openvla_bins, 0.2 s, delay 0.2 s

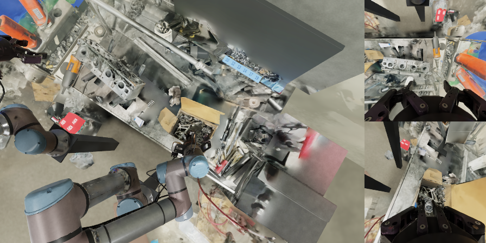R 22 81 1055, -13 -29 95, 29 -93 -24, 22. L -550 -274 790, 28 -31 91, -84 -54 7, 88. Camera 1170, 0 -12 -99

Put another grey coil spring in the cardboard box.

142 127 130 130 107 169 1 128 128 128 128 128 128 255
